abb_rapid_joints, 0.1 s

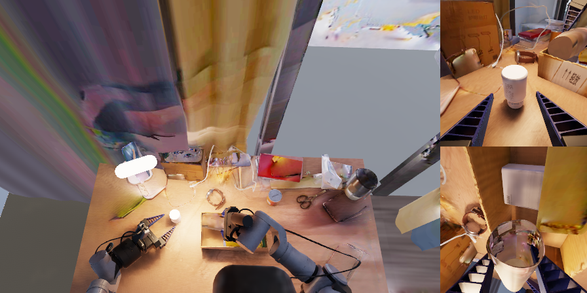R joints -37 -19 42 -101 -28 76 54, 382 36 83, 32 30 -90, -94 2 -33, 51. L joints -5 42 -21 -59 158 53 -138, 384 253 58, 69 -69 -19, -71 -71 0, 67. Camera 72 35 1328, 46 1 -89, 3 -100 0
T_ROB_R: MoveAbsJ [-36.9,-19.0,41.5,-101.3,-28.5,76.4,54.4], vmax, fine, tool0;
T_ROB_R: g_MoveTo 51.3;
T_ROB_L: MoveAbsJ [-4.8,42.1,-20.5,-58.7,158.2,52.8,-137.6], vmax, fine, tool0;
T_ROB_L: g_MoveTo 67.1;

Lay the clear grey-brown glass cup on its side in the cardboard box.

T_ROB_R: MoveAbsJ [-36.9,-19.6,43.2,-99.2,-28.6,73.8,54.6], vmax, fine, tool0;
T_ROB_R: g_MoveTo 11.0;
T_ROB_L: MoveAbsJ [-6.1,41.4,-21.1,-58.2,157.8,52.0,-137.6], vmax, fine, tool0;
T_ROB_L: g_MoveTo 67.2;
